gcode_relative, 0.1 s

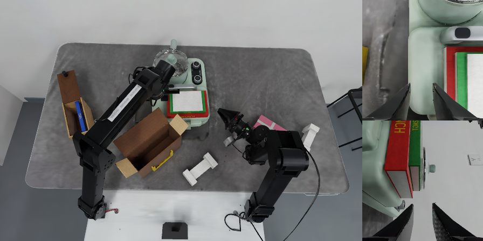R 389 -179 136, 66 75 1, -1 0 100, 19. L 428 87 181, 37 3 -93, 6 -100 -1, 22. Camera 4 11 941, 39 -3 -92, 2 -100 4

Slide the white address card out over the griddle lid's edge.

T1 G91 G1 X0.0 Y0.0 Z0.4 A0.0 B0.0 C0.0 S18.0
T2 G91 G1 X0.1 Y-15.7 Z-3.3 A-0.1 B-2.1 C-1.0 S20.5
